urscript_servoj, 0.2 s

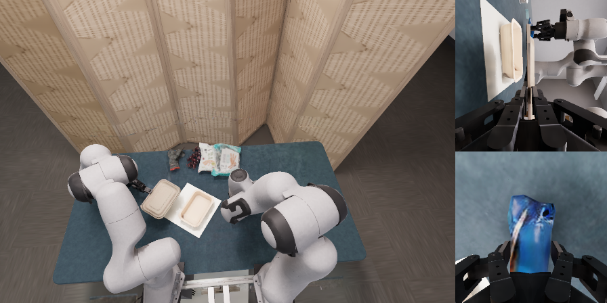R joints 55 -2 -29 -162 -6 158 37, 318 -89 65, -3 -4 -100, -76 -64 5, 51. L joints 27 47 14 -99 -36 63 34, 374 375 115, -38 -91 -14, -6 -12 99, 7. Camera -128 -32 1223, 57 1 -82, 2 -100 1
servoj([0.9615, -0.0307, -0.4997, -2.8265, -0.1105, 2.7581, 0.6503]) # right
rq_move(101) # right
servoj([0.4628, 0.8124, 0.2430, -1.7311, -0.6302, 1.1059, 0.5951]) # left
rq_move(235) # left

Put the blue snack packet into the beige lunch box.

servoj([0.9882, -0.1927, -0.4614, -2.8062, -0.1696, 2.6289, 0.6804]) # right
rq_move(221) # right
rq_move(255) # left
